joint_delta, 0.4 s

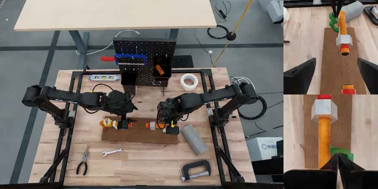R joints 7 87 70 -59 2 11, -34 -146 151, 2 25 -97, 100 -6 0, 0. L joints -1 86 64 -18 1 1, -18 24 197, -4 -75 -66, -100 6 -1, 61. Camera -314 -31 1029, 45 2 -89, 0 -100 -3

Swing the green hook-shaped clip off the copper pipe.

R480495489508498478500 L522453480470517517501
